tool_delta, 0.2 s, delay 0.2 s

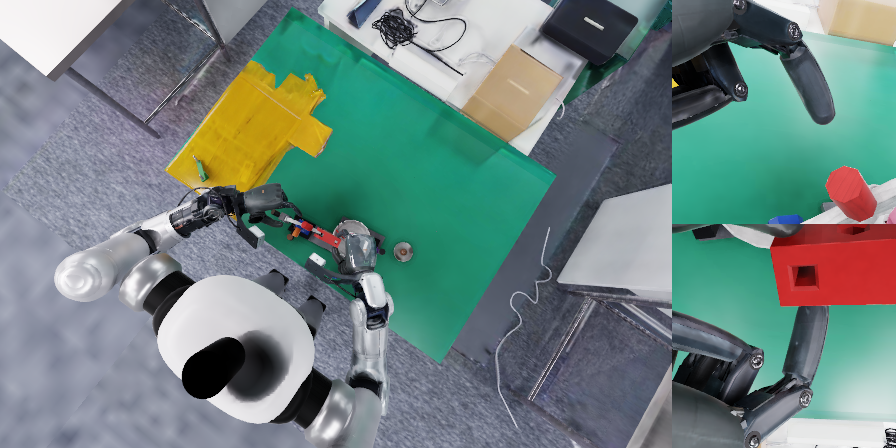R 9 906 66, -37 87 33, 27 -25 93, 26, tips 74 130 60, 55 129 143, 33 96 74, 11 104 76, -12 113 68. L -133 901 134, 64 66 -40, -77 57 -28, 67, tips 57 -115 107, 1 -156 154, -10 -96 73, -31 -98 75, -50 -97 68. Camera 1117, 1 99 13, 100 -1 0

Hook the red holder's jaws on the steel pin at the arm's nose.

R498502503500500500491t500500500i500500500 L500500500500500500505t499499499i500500500m500500500
